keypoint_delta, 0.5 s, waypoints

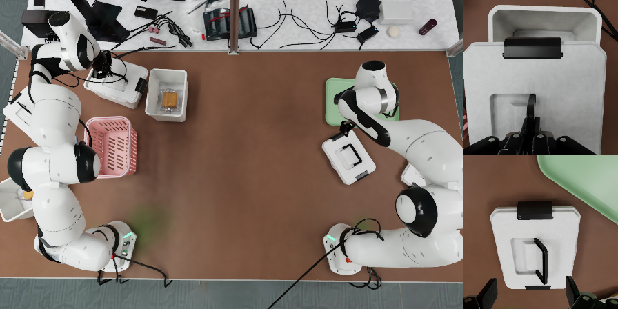R 539 1112 326, 19 91 -36, 88 1 48, 77. L -542 1081 584, 0 100 1, 31 -1 95, 8. Camera 1302, 0 98 19, 100 0 0

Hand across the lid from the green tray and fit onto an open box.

R500499499496501498504500502 L485510517496500491500500505
